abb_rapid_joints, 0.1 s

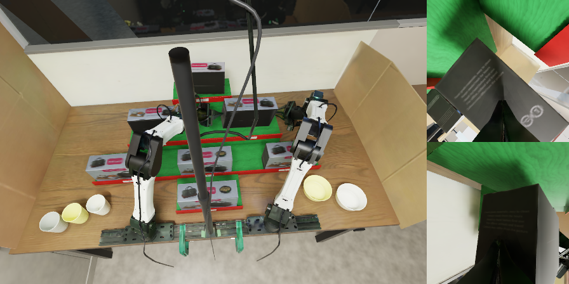R joints -28 129 108 -56 -62 99, 484 -341 157, 49 74 -46, -84 54 -4, 0. L joints -24 120 90 -1 42 -104, 473 -79 191, 32 -86 -39, 67 -10 74, 0. Camera -188 -26 972, 54 -1 -84, -6 -100 -3
T_ROB_R: MoveAbsJ [-27.8,129.3,107.6,-56.3,-62.1,99.4], vmax, fine, tool0;
T_ROB_R: g_MoveTo 0.0;
T_ROB_L: MoveAbsJ [-24.2,119.5,90.0,-0.8,42.1,-104.0], vmax, fine, tool0;
T_ROB_L: g_MoveTo 0.0;

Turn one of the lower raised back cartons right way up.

T_ROB_R: MoveAbsJ [-26.4,126.7,107.6,-59.8,-68.3,92.6], vmax, fine, tool0;
T_ROB_L: MoveAbsJ [-25.8,116.6,87.7,1.1,48.1,-101.0], vmax, fine, tool0;
